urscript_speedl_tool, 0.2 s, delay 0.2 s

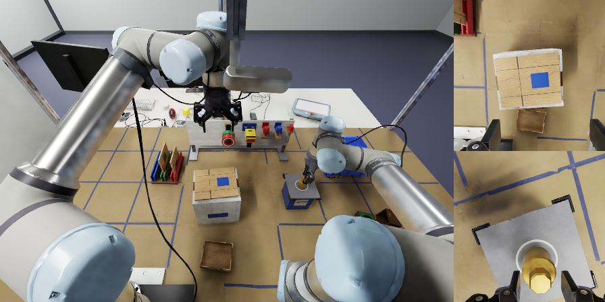R 350 726 510, 0 100 0, -30 0 -95, 46. L -28 430 493, 0 100 0, 100 0 4, 87. Camera 926, 0 73 68, 100 0 0

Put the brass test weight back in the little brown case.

speedl(in_tool([-0.001, -0.002, -0.003, 0.00, 0.00, 0.00]), a=5) # right
rq_move(164) # right
speedl(in_tool([0.000, 0.000, 0.000, 0.00, 0.00, 0.00]), a=5) # left
rq_move(0) # left
